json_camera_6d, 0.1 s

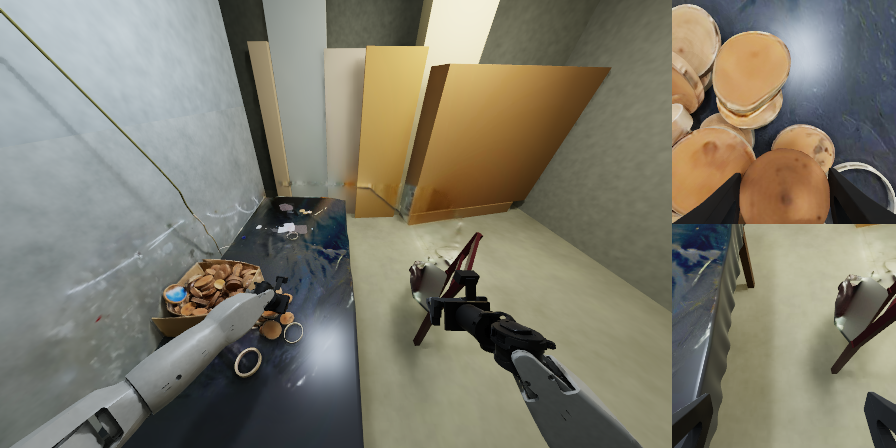R 304 216 521, 1 4 100, 100 0 -1, 89. L -238 354 810, 6 56 83, 98 12 -16, 50. Base. Camera 854, 0 -81 -58
{"right": {"position": [0.304, 0.216, 0.521], "rotation": [0.005, -0.999, 0.037, 1.000, 0.005, -0.007], "gripper": 0.089}, "left": {"position": [-0.238, 0.354, 0.810], "rotation": [0.186, -0.820, 0.542, 0.980, 0.119, -0.156], "gripper": 0.050}, "base": [0.000, 0.000, 0.000]}

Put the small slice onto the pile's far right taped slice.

{"right": {"position": [0.304, 0.216, 0.521], "rotation": [0.005, -0.999, 0.036, 1.000, 0.005, -0.007], "gripper": 0.089}, "left": {"position": [-0.239, 0.350, 0.827], "rotation": [0.212, -0.801, 0.560, 0.976, 0.139, -0.170], "gripper": 0.009}, "base": [0.000, 0.000, 0.000]}
